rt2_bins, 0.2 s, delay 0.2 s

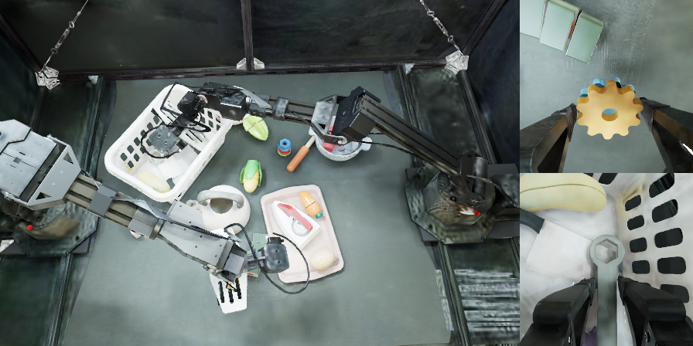R 169 217 32, -10 59 -80, 58 69 43, 23. L -172 52 70, 2 0 -100, -98 -18 -2, 53. Camera -317 -25 862, 44 0 -90, -3 -100 -2

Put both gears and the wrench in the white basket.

0 127 128 127 128 128 129 112 128 128 128 128 128 128 93
